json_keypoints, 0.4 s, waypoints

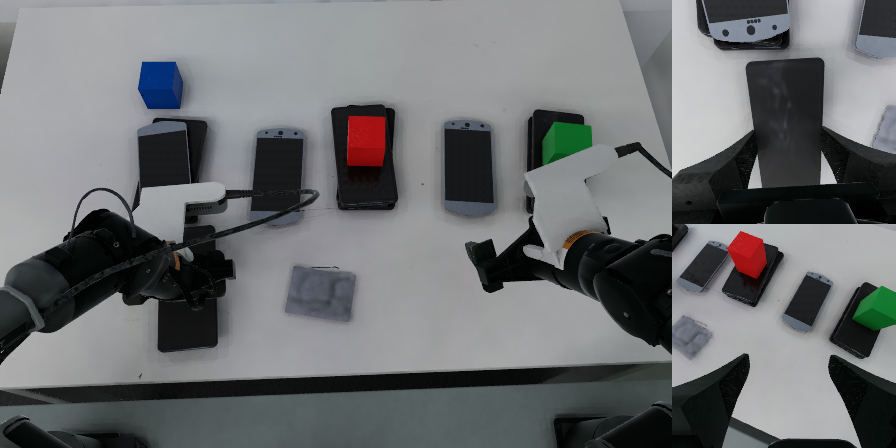R 230 -199 115, 52 20 -83, 37 -93 1, 93. L 208 189 36, 15 -2 -99, 6 -100 3, 73. Camera -13 11 728, 40 -2 -92, -2 -100 1
{"right": {"points": [166.6, -223.1, 214.3, 208.8, -146.4, 114.8, 250.2, -251.2, 115.4]}, "left": {"points": [189.7, 190.7, 154.3, 211.0, 142.5, 37.0, 205.3, 235.1, 34.6]}}

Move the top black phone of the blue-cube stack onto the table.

{"right": {"points": [166.9, -223.1, 214.5, 208.9, -145.7, 115.0, 250.7, -251.5, 115.5]}, "left": {"points": [191.0, 189.9, 136.5, 209.3, 146.2, 17.9, 205.4, 233.8, 17.4]}}
